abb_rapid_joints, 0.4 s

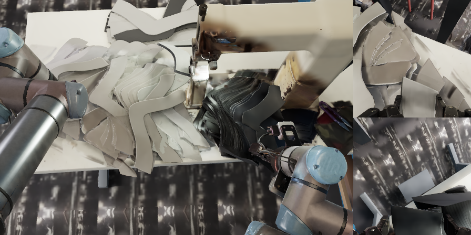R joints 63 -114 160 -148 -76 5, 316 -241 55, 30 12 -95, 46 85 26, 82. L joints 82 -82 117 -120 -102 -32, 465 322 107, -10 -19 -98, -44 89 -13, 53. Camera 77 29 1011, 37 -2 -93, -4 -100 0
T_ROB_R: MoveAbsJ [63.0,-114.0,159.8,-148.1,-75.6,5.2], vmax, fine, tool0;
T_ROB_R: g_MoveTo 81.6;
T_ROB_L: MoveAbsJ [82.4,-82.1,116.8,-119.8,-101.9,-31.7], vmax, fine, tool0;
T_ROB_L: g_MoveTo 52.6;

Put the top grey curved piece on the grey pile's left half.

T_ROB_L: MoveAbsJ [84.5,-80.0,116.2,-120.8,-103.2,-29.0], vmax, fine, tool0;
T_ROB_L: g_MoveTo 37.2;
